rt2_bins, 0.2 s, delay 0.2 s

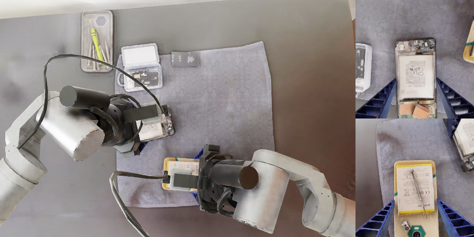R 285 -45 42, 6 43 -90, 99 -13 0, 78. L 409 77 41, 6 -39 -92, -99 -17 0, 75. Camera 313 -29 861, 14 2 -99, -6 -100 -3

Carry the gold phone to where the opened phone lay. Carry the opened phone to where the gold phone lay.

0 138 116 128 127 128 111 97 126 146 128 128 127 142 99
